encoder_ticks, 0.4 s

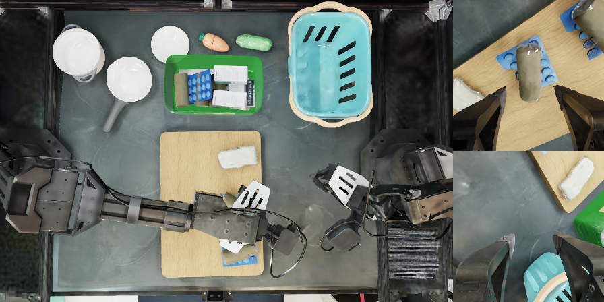R joints 20 -37 53 -18 54 -29, -26 -228 147, 11 42 -90, 52 75 41, 44. L joints -10 39 -31 0 83 19, -90 -54 91, -1 0 -100, -88 48 1, 56. Camera 16 -9 868, 4 -2 -100, 0 -100 2
2274,1629,2646,1838,2658,1719,44,1935,2495,1696,2046,2988,2266,56

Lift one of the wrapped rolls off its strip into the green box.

2274,1629,2646,1838,2658,1719,43,1936,2506,1747,2045,2935,2268,55
